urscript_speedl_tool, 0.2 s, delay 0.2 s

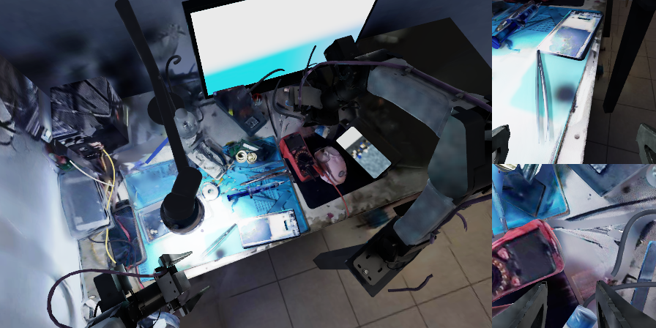R 167 650 394, -43 90 5, 2 -5 100, 33. L -123 719 -2, 78 38 49, 53 0 -85, 88. Camera 762, 0 93 37, 100 0 0

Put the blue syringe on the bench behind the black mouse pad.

speedl(in_tool([0.063, -0.087, 0.026, 0.10, -0.34, -0.25]), a=5) # right
rq_move(176) # right
speedl(in_tool([0.000, 0.000, 0.000, 0.00, 0.00, 0.00]), a=5) # left
rq_move(0) # left
